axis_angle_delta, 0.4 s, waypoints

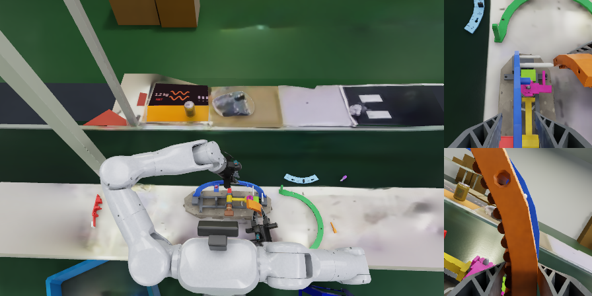R 275 -159 162, 100 9 -2, 9 -90 43, 22. L 370 -57 266, 1 -50 -86, -100 -1 -1, 27. Camera -124 -32 1317, 53 4 -85, 3 -100 -2

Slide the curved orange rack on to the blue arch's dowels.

right position: 0.7 -0.4 -0.3; rotation: -0.73 -0.19 -0.66 0.7; gripper: 0.0
left position: 0.0 0.0 0.0; gripper: 2.6
